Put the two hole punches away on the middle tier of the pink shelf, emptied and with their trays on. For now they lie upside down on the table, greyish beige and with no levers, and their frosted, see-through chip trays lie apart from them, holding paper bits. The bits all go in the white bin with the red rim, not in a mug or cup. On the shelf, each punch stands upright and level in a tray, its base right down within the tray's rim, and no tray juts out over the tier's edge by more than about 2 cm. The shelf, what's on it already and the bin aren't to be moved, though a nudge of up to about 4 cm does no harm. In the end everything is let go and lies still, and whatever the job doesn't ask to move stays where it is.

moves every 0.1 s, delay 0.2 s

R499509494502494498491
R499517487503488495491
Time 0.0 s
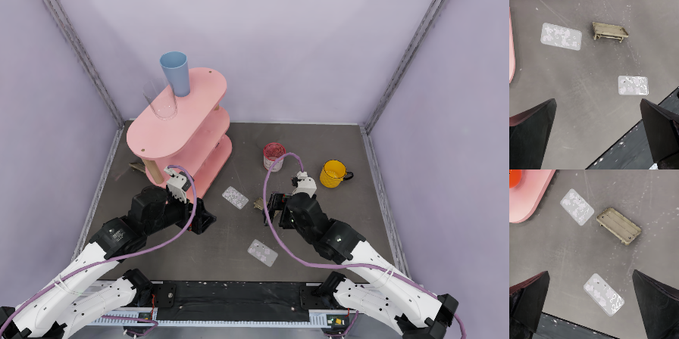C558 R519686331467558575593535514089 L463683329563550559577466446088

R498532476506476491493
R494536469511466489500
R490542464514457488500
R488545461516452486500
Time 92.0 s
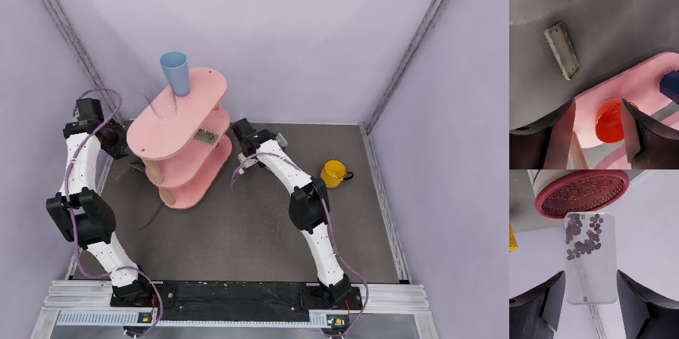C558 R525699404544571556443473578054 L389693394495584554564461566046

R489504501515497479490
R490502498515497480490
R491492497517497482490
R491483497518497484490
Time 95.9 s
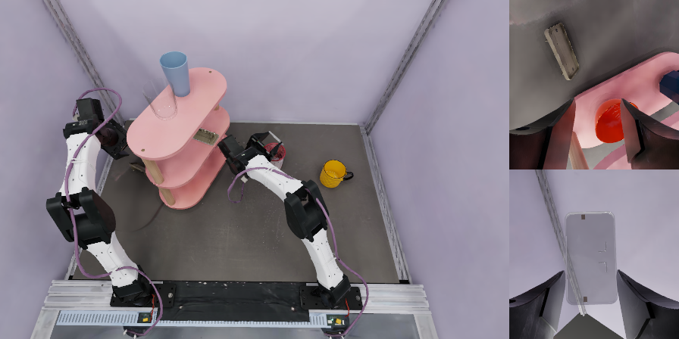C558 R520689401559537571428484568054 L389693394495584554564461566046

R509498479491498510490
R516510463484496518490
R519517450479495526490
R519528442473494534490
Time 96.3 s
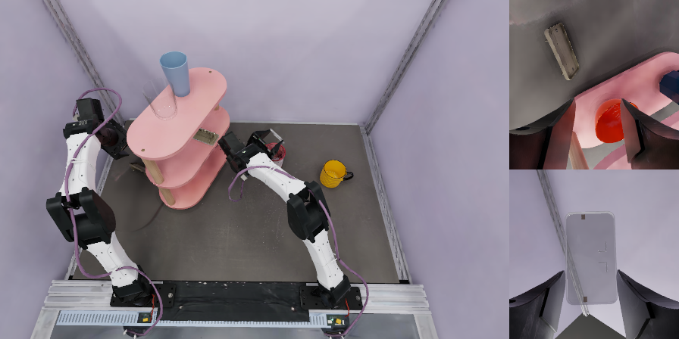C558 R521685399558541571429482568054 L389693394495584554564461566046

R516538439468495540490
R508552448464496543490
R502563456461498544490
R491571468459500545490
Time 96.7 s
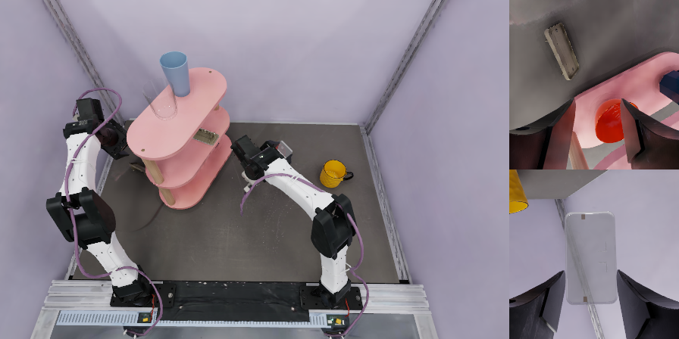C558 R527685383538568563433473569054 L389693394495584554564461566046

R482575474458500546490
R475572474459500547490
R471570473458500547490
R471568468458499548490
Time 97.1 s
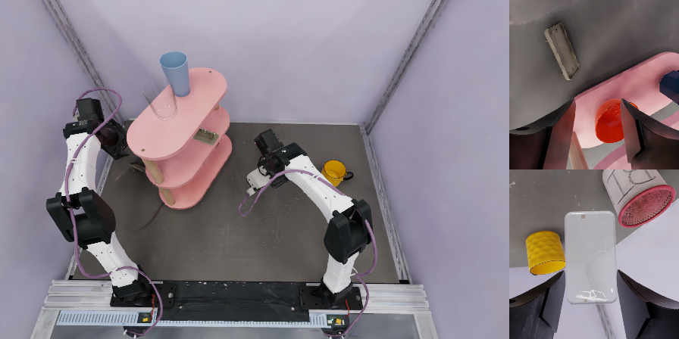C558 R530697376507592539447471579054 L389693394495584554564461566046

R472565462457499549490
R474559457458499549490
R474550457461499549490
R474542459466498546490
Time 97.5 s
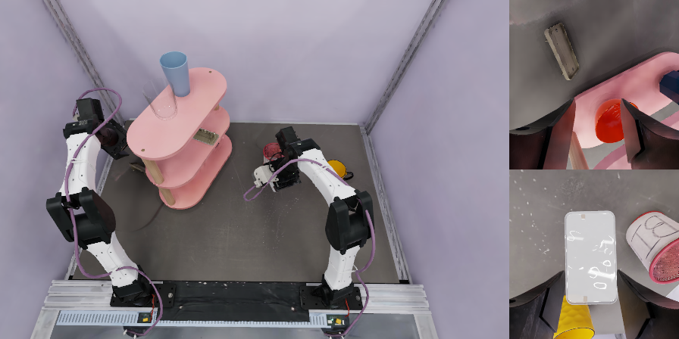C558 R528713372470595509462480590054 L389693394495584554564461566046

R474535462470498542490
R476528469477498535490
R478525474482498529490
R481522478486498523490
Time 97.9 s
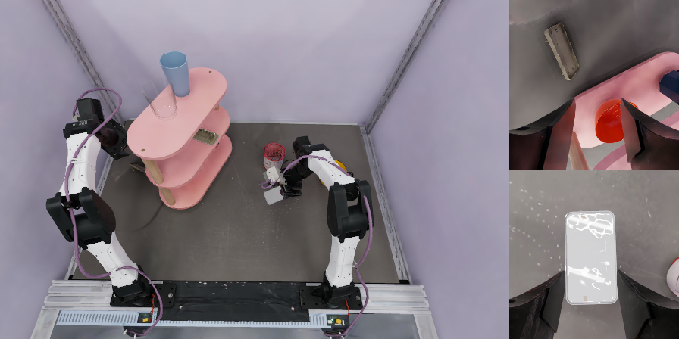C558 R526725365440579486469493595054 L389693394495584554564461566046

R484521482490499518490
R487518485492500514490
R489517487493500512490
R490513490494501511490
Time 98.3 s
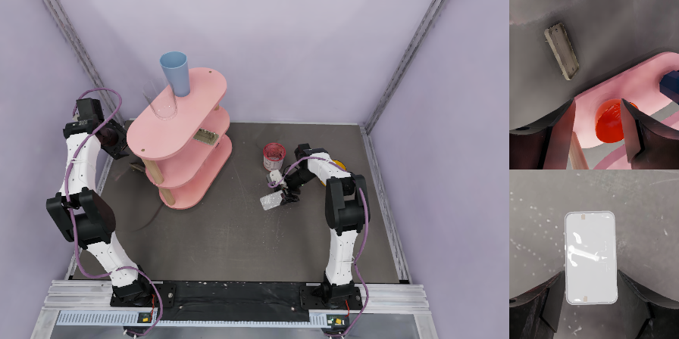C558 R524731362431570479467497594054 L389693394495584554564461566046

R490511490494501511490
R491509489493501511490
R491508488493501510490
R492508488493501510490
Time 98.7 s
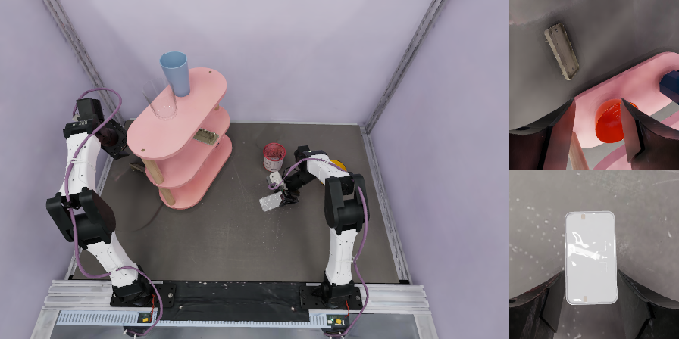C558 R523733362431569479467496594054 L389693394495584554564461566046

R492508488493501510490
R492508488493501510490
R492508488493501510490
R492508487493501510490
R493507489493500509490
R494504492495500506490
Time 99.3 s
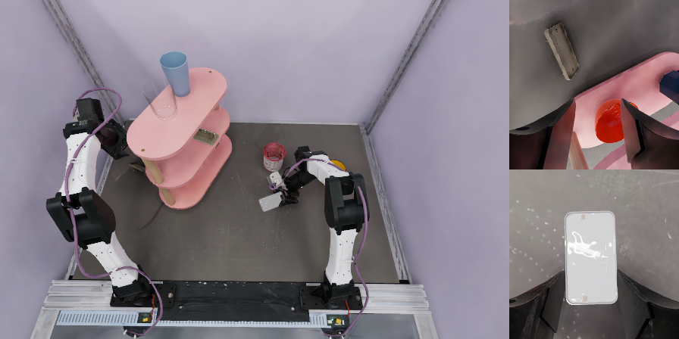C558 R523733361429567478468496595054 L389693394495584554564461566046

R494502494497500505490
R495501495497500504490
R495501495497500504490
R495501495497500503490
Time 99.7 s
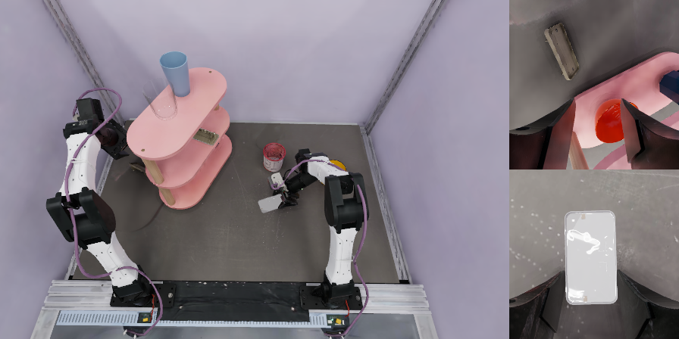C558 R522735360426564477468498595054 L389693394495584554564461566046

R495501495497500503490
R495501495497500504490
R495501495497500504490
R495501495497500504490
R495501495497500503490
R495501495497500503490
R496501495498500503490
R496501495498500503490
R496501495498499503490
R496501496498499503490
R496501496498500503490
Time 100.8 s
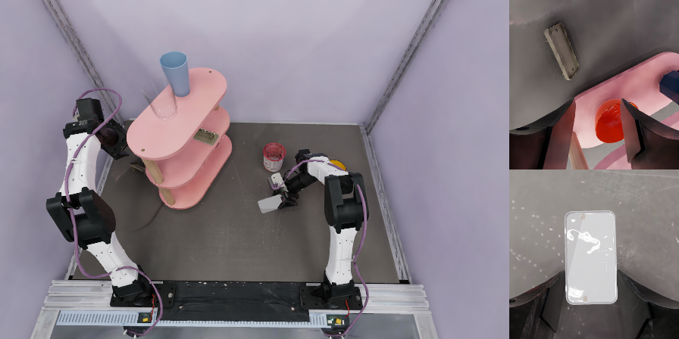C558 R522735360426563477468498595054 L389693394495584554564461566046

R497501496498500502490
R497500496498500502490
R497500496498500502490
R499500498499500501490
R501500500500501500490
R501500500500501500535
R501500500500500500535
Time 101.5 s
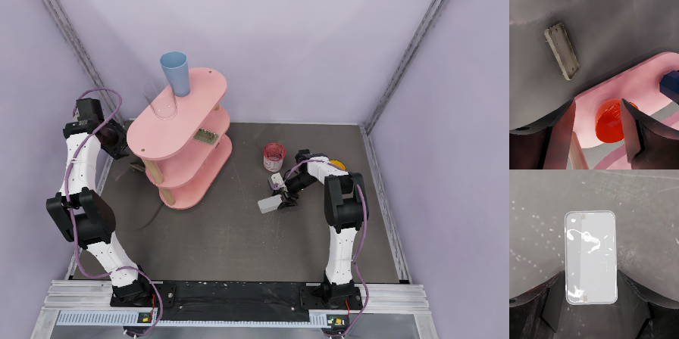C558 R522735360426563477468498595054 L389693394495584554564461566046

R501500499500500500529
hold
hold
hold
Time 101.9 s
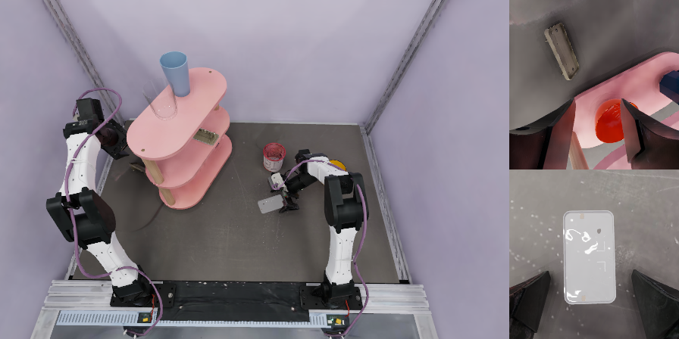C558 R522735360426563477468497595088 L389693394495584554564461566046

hold
R503493499 L499508502495497499500
R505485500 L497516504490494499500
R508474501 L496532505480489500500
R509462503 L495546502471484501500
R509452507498509498500 L497553492467483503500
R508447507495517497500 L497554482465482504500
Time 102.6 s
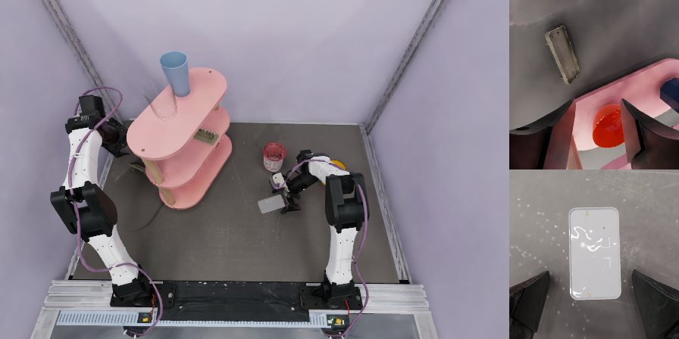C558 R524733359426563475468500595088 L387698399492589545559468574046

R506448505490529494500 L497545473470485505500
R504450506487537493500 L495534474477488505500
R503457506484543492500 L496524476484492505500
R503464506482547491500 L496517483490495504500
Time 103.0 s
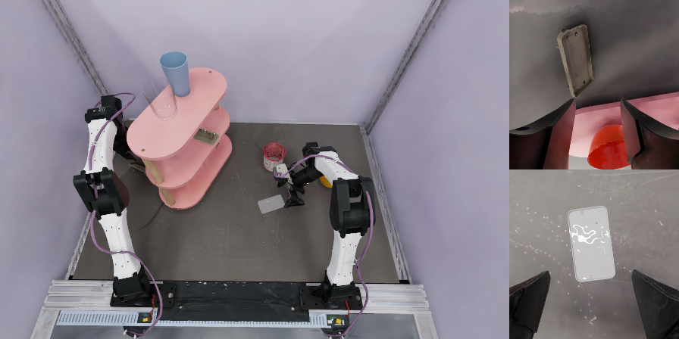C558 R526723361425565484483505598088 L387713399487597521550488586046

R503468507480550491500 L497513488494497504500
R502467510481552491500 L499512489494498503500
R502466510481554491500 L499505493496499503500
R500465510481554491500 L498498497499499503500
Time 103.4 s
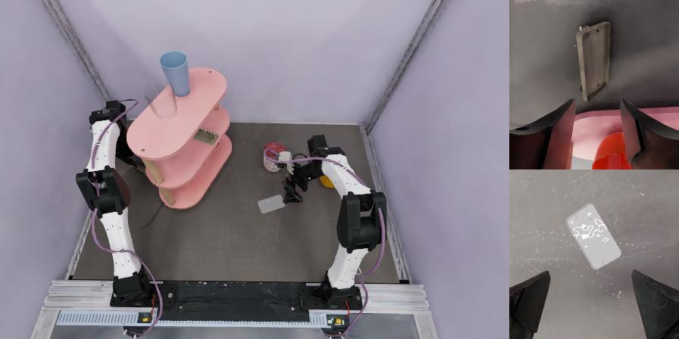C558 R529713361430571502525522594088 L386718395485598511546497589046

R500464509482555490500 L499498497499499503500
R501462512483555490500 L499498497499499503500
R502457513485556490500 L499498497499499503500
R504454511485556490500 L499498496498500503500
